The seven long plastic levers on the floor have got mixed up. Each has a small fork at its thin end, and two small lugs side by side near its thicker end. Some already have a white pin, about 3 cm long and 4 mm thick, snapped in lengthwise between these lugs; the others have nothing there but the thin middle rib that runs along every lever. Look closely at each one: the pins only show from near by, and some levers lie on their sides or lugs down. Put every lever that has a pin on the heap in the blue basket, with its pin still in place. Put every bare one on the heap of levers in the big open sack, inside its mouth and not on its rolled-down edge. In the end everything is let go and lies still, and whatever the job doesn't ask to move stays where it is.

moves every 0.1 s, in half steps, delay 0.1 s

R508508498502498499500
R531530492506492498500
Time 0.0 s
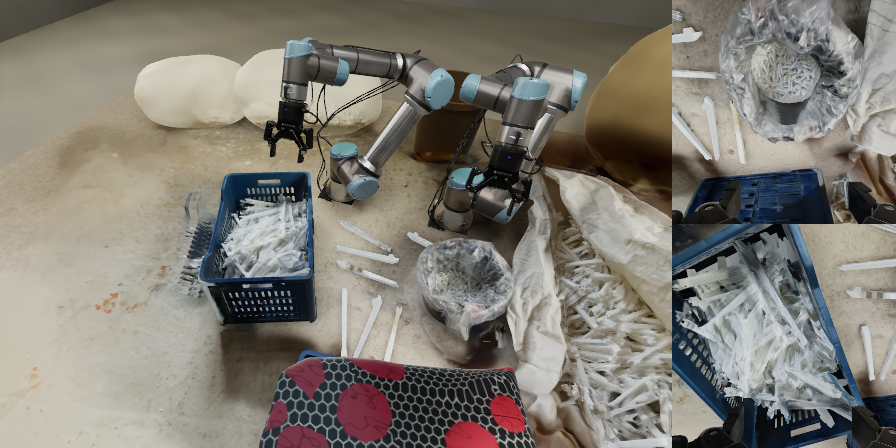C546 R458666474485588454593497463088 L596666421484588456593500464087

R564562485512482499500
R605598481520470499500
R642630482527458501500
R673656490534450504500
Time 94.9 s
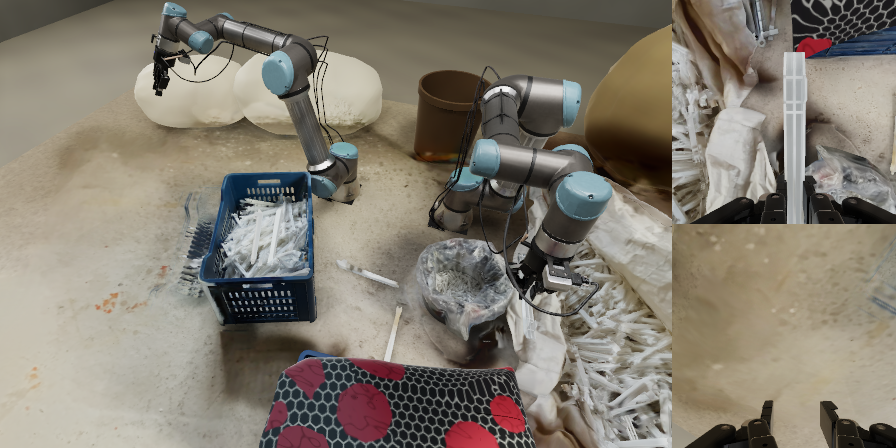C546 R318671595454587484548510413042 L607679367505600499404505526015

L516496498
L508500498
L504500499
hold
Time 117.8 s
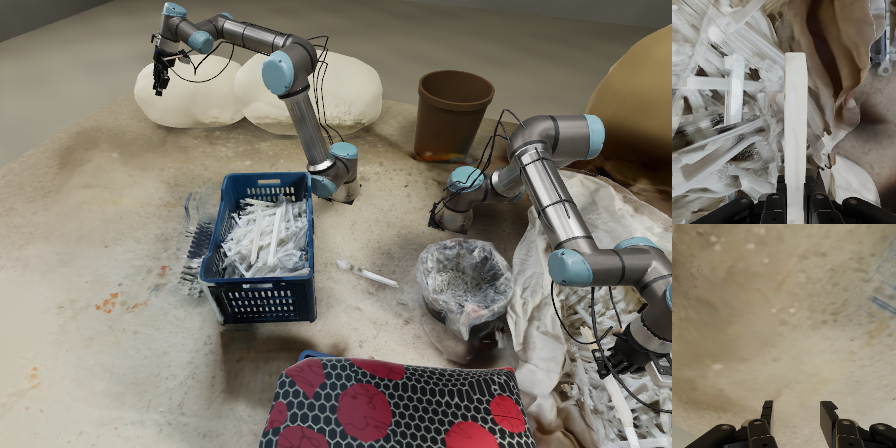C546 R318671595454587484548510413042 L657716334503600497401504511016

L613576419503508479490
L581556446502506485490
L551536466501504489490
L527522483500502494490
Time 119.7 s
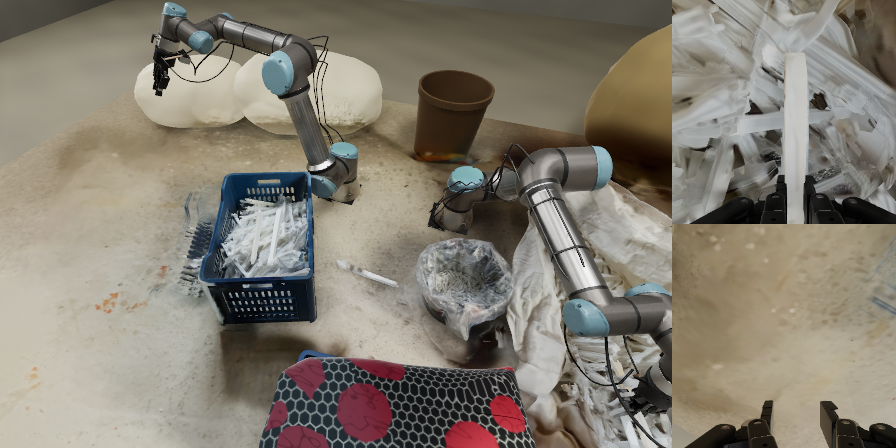C546 R318671595454587484548510413042 L674733321515599497402515516016

L498524501
L498522501
L498522501
L500516500501500502514
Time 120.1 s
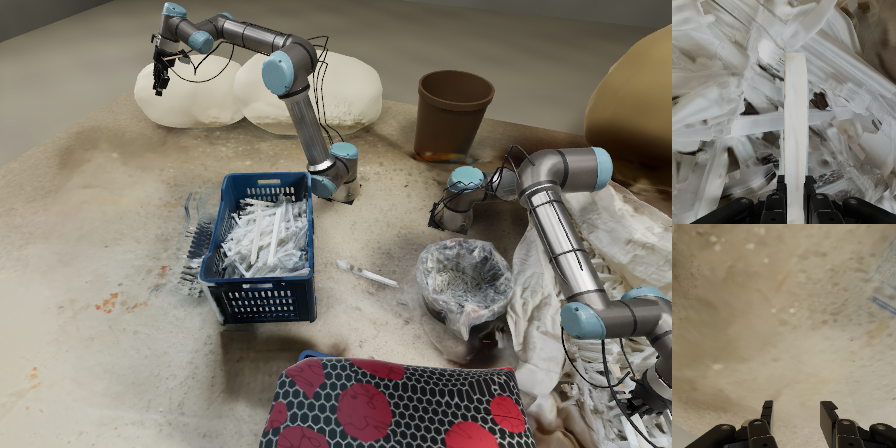C546 R318671595454587484548510413042 L674736322515599497402515516016

L500512500501500502514
L500506500501500502514
L501504502500500500514
L501502502500500500508
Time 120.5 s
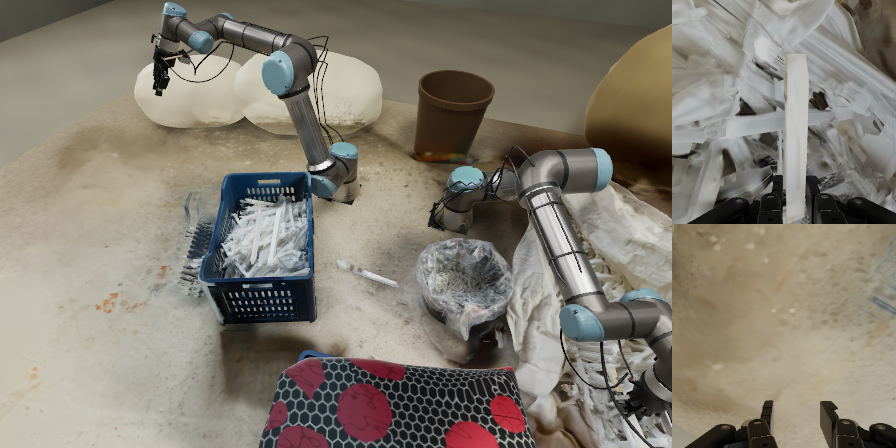C546 R318671595454587484548510413042 L674737321515599497402515516026

hold
hold
hold
hold
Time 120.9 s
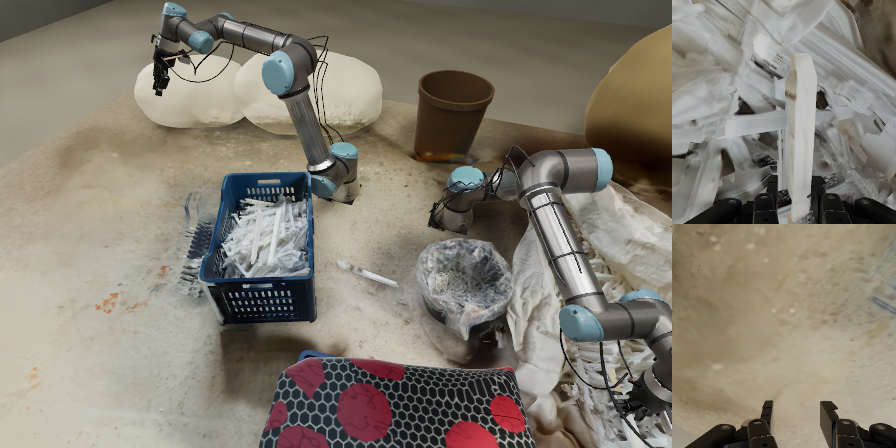C546 R318671595454587484548510413042 L674738322515599497402515516030

hold
L500496500
L499496498
L499486498
L500474500
L499464498500500500512
L499454498500500500512
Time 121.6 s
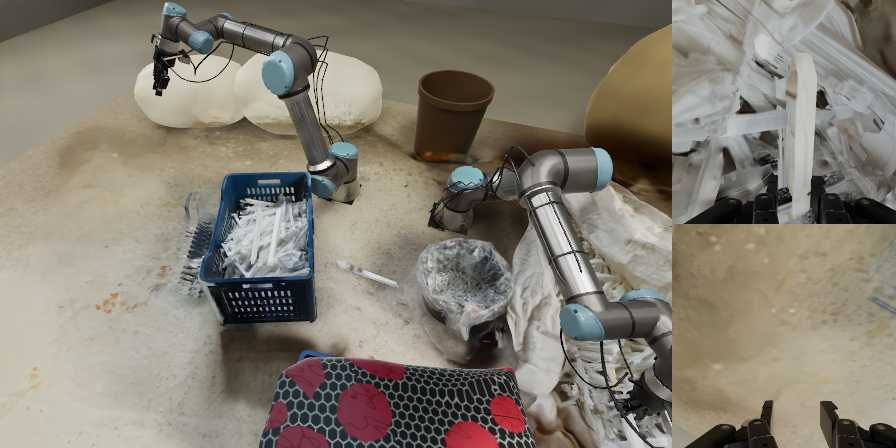C546 R318671595454587484548510413042 L674737322515599498402515516030

L499452498500500500512
L499458498500500500512
L499470498
L499482498
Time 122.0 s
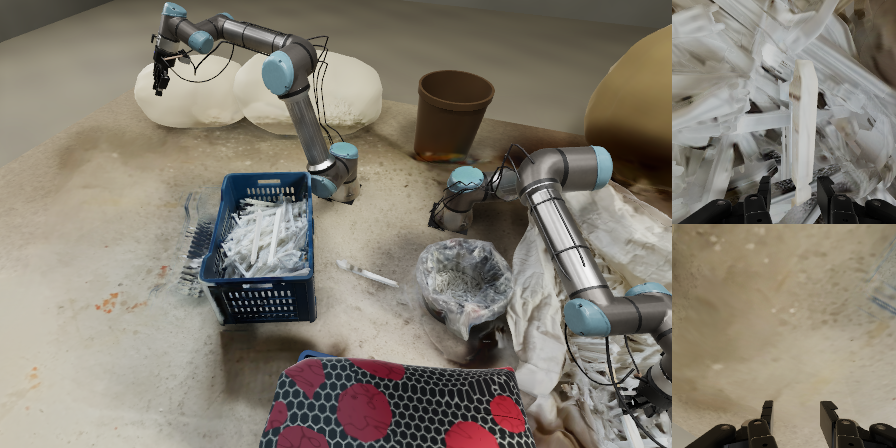C546 R318671595454587484548510413042 L674732322515599498402515516042

L500490500
L500494500
hold
hold
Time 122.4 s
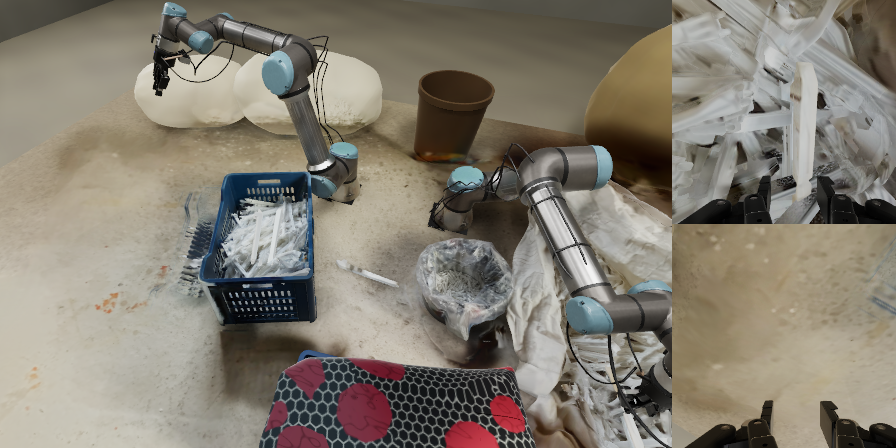C546 R318671595454587484548510413042 L674730322515599498402515516042

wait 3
L473490509501506502500
L407460539503520503500
L323424589506540509500
L249396648509558512500
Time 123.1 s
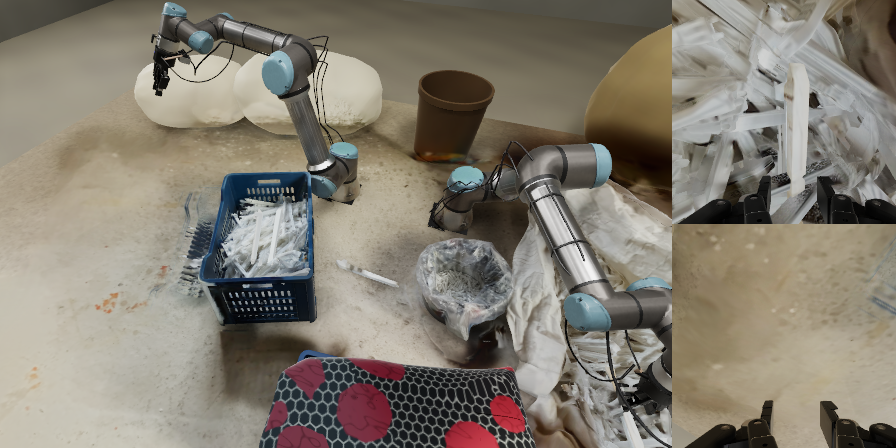C546 R318671595454587484548510413042 L668727324514599497403514520042

L284412632507550511500
L272412671509558512500
L338442631506542509500
L342448648506544509500
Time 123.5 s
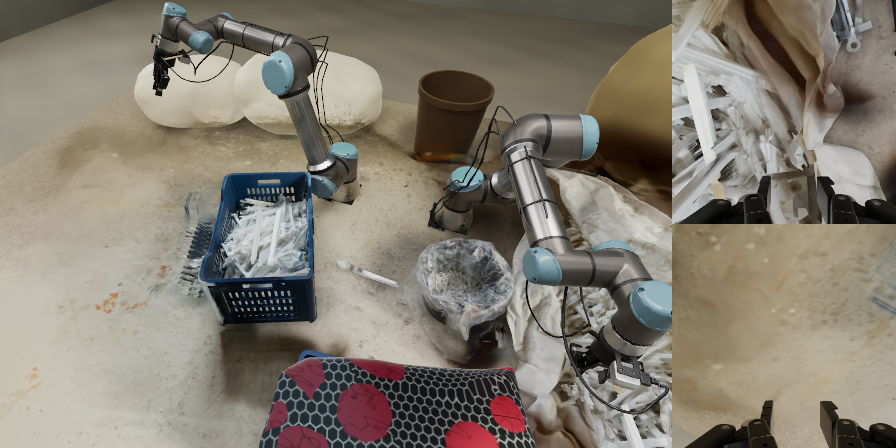C546 R318671595454587484548510413042 L643716339509600498409509540042

L371462633506536507500
L406474601505528505500
L441486567503518503500
L469494539502510501500
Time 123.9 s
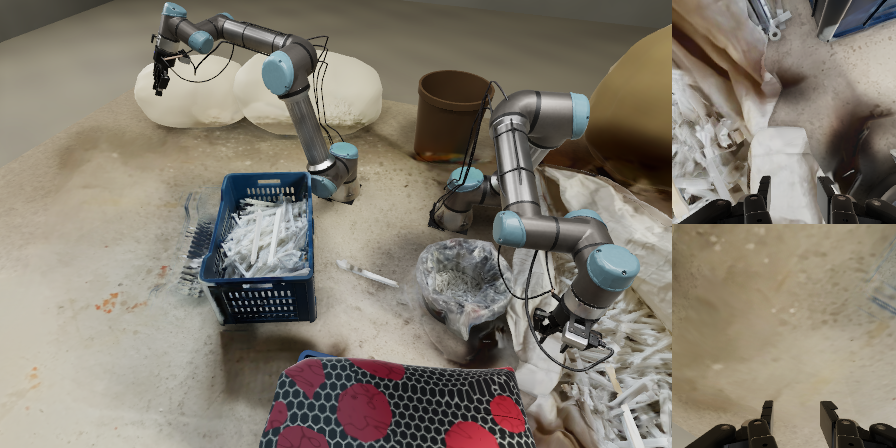C546 R318671595454587484548510413042 L626710355505600499416505555042

L485500521
L492502510
L495502505
L499504502
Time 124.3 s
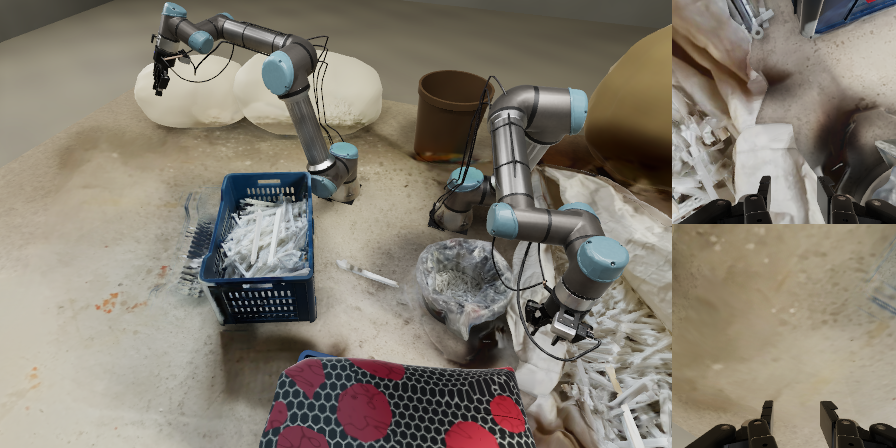C546 R318671595454587484548510413042 L624709357505600499417505556042

hold
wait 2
L488504501500504500500
L446516506500514500500
L385534519501528502500
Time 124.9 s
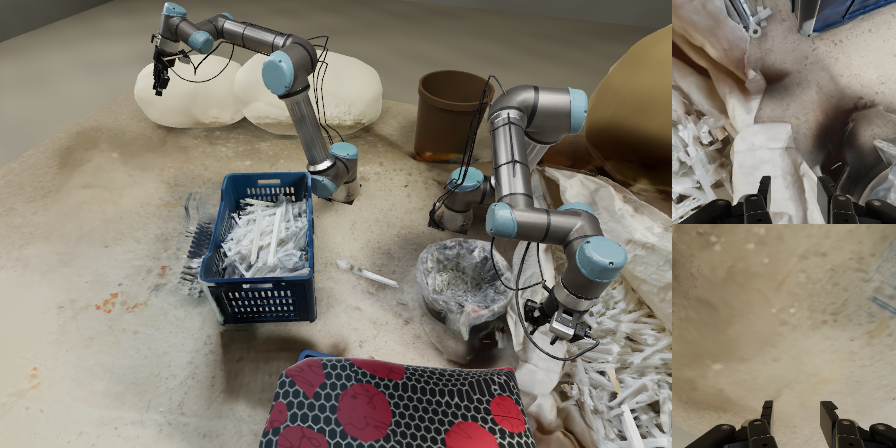C546 R318671595454587484548510413042 L624710358505600499418505557042

L312554540501548502500
L245572570501566502500
L285562562501556502500
L250574596501568502500
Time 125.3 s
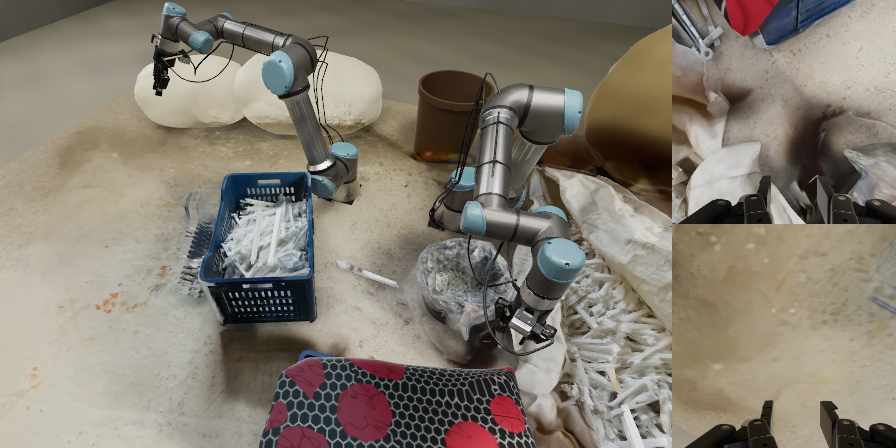C546 R318671595454587484548510413042 L604716362504600499429504570042

L315556577501552502500
L276572616501566502500
L330554594501552502500
L289572642501568502500
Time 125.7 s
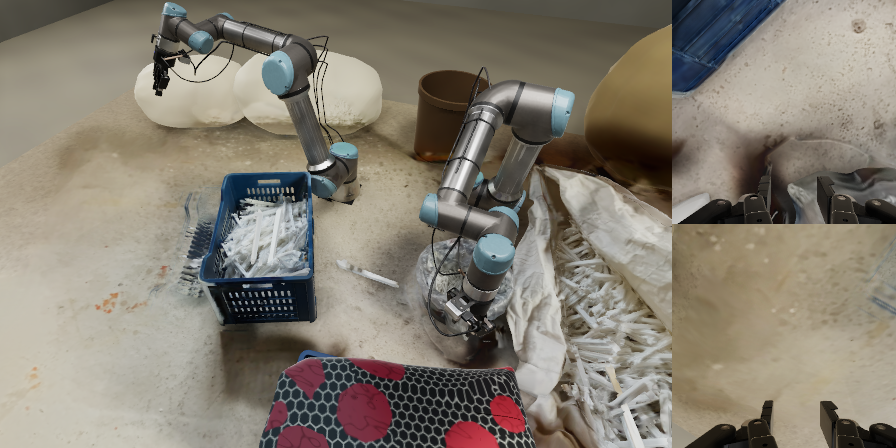C546 R318671595454587484548510413042 L578724372503600499449503586042

L341556613501552502500
L309572663502568501500
L356556630502552501500
L333570678502568501500
